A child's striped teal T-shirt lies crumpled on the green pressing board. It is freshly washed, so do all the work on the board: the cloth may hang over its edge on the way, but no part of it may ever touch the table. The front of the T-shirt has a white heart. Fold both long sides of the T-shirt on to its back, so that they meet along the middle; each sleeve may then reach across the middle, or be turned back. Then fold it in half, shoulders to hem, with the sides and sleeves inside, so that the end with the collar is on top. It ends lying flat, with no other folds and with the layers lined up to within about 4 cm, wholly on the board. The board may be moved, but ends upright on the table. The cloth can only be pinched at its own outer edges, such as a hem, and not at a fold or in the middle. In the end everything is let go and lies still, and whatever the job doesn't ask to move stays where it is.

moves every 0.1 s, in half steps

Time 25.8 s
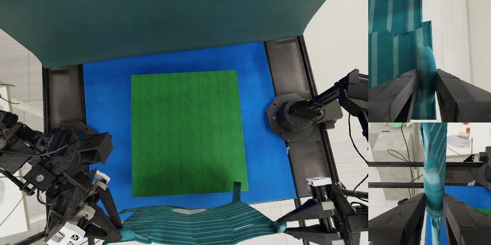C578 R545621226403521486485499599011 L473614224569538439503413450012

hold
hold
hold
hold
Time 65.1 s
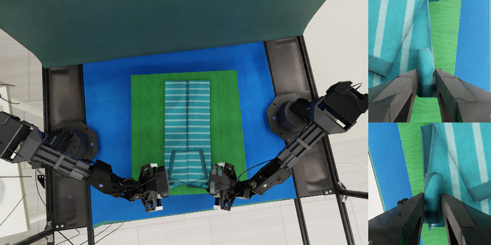C578 R519724239438578496516518597012 L487724238562579496516482403012

R496380542471500490490 L500374544468498510490
R498388554471500490490 L498384556468500512490
R499394563471498490490 L499388564468502510490
R500402573469498492490 L500398575469502508490
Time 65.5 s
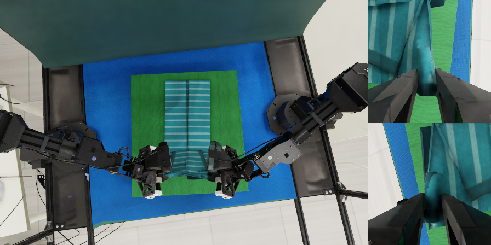C578 R519706247441579484516531594012 L487706248558580484517469406012

R501410581469496492490 L500406583467504507490
R499432577473498492490 L501426581471504506490
R498450568475498492490 L502444575475504505490
R498460560477496495490 L501454565477504503490
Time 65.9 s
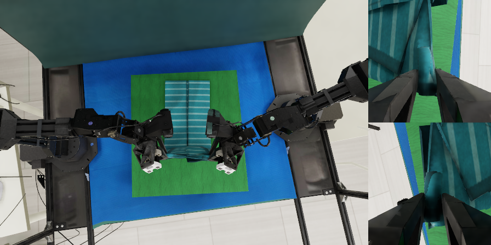C578 R519691264445578469514545588012 L487690265554578469516455412012

R499478538482498496490 L502470541484504502490
R498482542482498496490 L504482547483504504490
R499482548482494496490 L505486553481506503490
R495482568478496495490 L506484574479504503490
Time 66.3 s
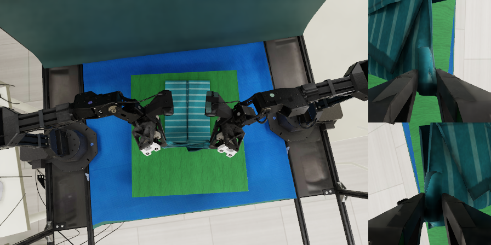C578 R519687273447575461512552584012 L487686274553576461514447416012

R493488550484500496490 L507488553483502504490
R495494548482500498490 L505496551482502501490
R497496550480496497490 L504500555480506501490
R496496570476498497490 L506500576478504501490
